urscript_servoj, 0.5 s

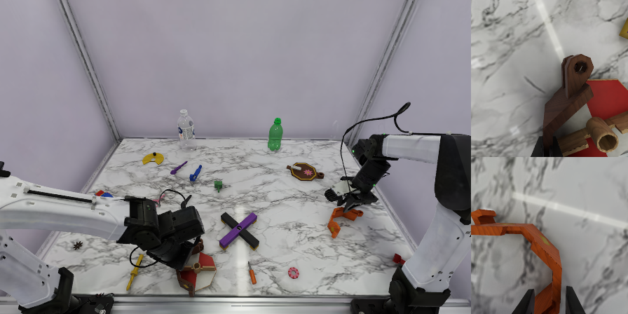R joints -1 102 69 -63 -15 -108, 290 -362 64, -9 26 -96, 96 27 -2, 22. L joints -70 87 49 -41 -10 -46, 126 147 47, 24 -10 -97, -39 -92 0, 7. Camera -174 1 659, 77 -1 -64, 0 -100 1
servoj([-0.0202, 1.7886, 1.2056, -1.0982, -0.2640, -1.8787]) # right
rq_move(194) # right
servoj([-1.2180, 1.5180, 0.8485, -0.7169, -0.1754, -0.8005]) # left
rq_move(237) # left

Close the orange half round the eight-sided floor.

servoj([-0.0043, 1.8114, 1.1484, -0.9851, -0.2497, -1.8432]) # right
rq_move(193) # right
rq_move(255) # left
